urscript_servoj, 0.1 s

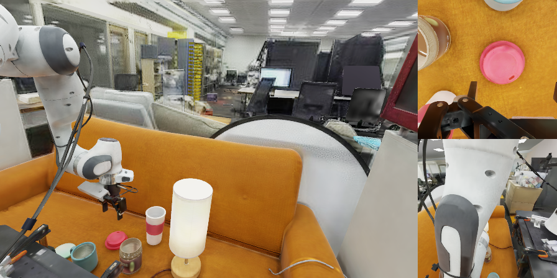R joints 33 60 -6 -111 32 166 2, 478 203 163, -7 0 -100, 9 100 0, 88. Camera -42 -433 800, 87 35 -34, 40 -92 6
servoj([0.5772, 1.0540, -0.1108, -1.9430, 0.5558, 2.8909, 0.0314])
rq_move(0)

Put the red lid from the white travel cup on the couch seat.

servoj([0.5778, 1.0485, -0.1107, -1.9500, 0.5601, 2.9029, 0.0228])
